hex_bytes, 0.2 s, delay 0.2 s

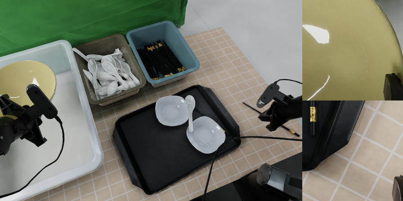R 387 597 249, -20 97 17, 67 1 74, 0. L -322 477 207, -19 79 58, 54 58 -61, 7. Camera 676, 0 89 47, 100 0 0

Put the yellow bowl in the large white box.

800800800800800800FFF73A7C792E7FF7E77F9FFF
